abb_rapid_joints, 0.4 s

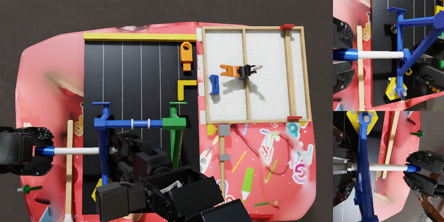R joints -7 -25 56 -120 45 46 48, 323 49 97, 32 51 -80, 92 3 38, 24. L joints 2 42 -17 -111 -21 22 -75, 325 195 84, 0 -49 -87, -100 0 0, 21. Camera 301 7 858, 14 -8 -99, -1 -100 8
T_ROB_R: MoveAbsJ [-7.0,-25.1,56.0,-120.1,44.5,45.8,48.3], vmax, fine, tool0;
T_ROB_R: g_MoveTo 24.2;
T_ROB_L: MoveAbsJ [2.5,41.7,-17.1,-110.5,-21.4,21.8,-75.3], vmax, fine, tool0;
T_ROB_L: g_MoveTo 21.3;

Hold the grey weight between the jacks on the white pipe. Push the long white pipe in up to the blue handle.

T_ROB_R: g_MoveTo 7.8;
T_ROB_L: MoveAbsJ [1.2,39.5,-19.7,-112.0,-23.6,24.8,-75.6], vmax, fine, tool0;
T_ROB_L: g_MoveTo 3.7;
